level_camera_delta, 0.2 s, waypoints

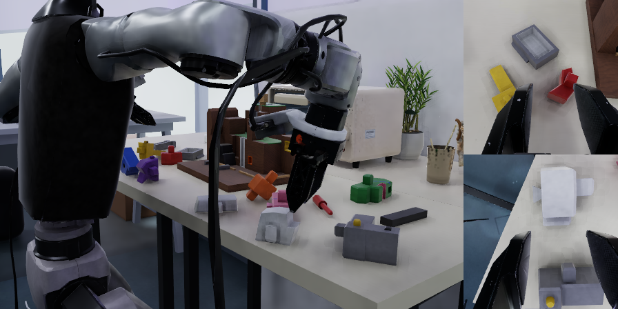R 91 173 600, -23 97 12, 44 -1 90, 45. L -197 135 1120, 70 59 41, 55 -7 -83, 33. Camera 236, 0 19 98, 100 0 0

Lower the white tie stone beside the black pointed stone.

R494517503501497501499 L500500500500500500500
